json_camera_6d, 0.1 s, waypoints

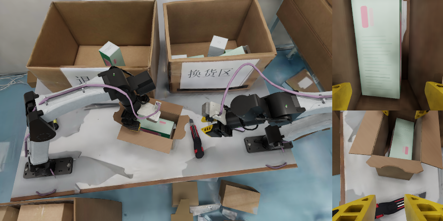R 135 51 691, -76 21 62, 10 -89 43, 29. L -100 29 791, 21 50 84, -29 85 -43, 76. Camera 865, -2 -44 -90
{"right": {"position": [0.135, 0.051, 0.691], "rotation": [-0.644, -0.392, -0.656, 0.102, -0.895, 0.435], "gripper": 0.029}, "left": {"position": [-0.100, 0.029, 0.791], "rotation": [0.933, 0.159, -0.322, -0.295, 0.852, -0.432], "gripper": 0.076}}

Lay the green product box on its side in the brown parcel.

{"right": {"position": [0.134, 0.051, 0.692], "rotation": [-0.642, -0.395, -0.658, 0.105, -0.894, 0.435], "gripper": 0.028}, "left": {"position": [-0.122, -0.006, 0.720], "rotation": [0.866, 0.018, -0.500, -0.263, 0.866, -0.424], "gripper": 0.082}}
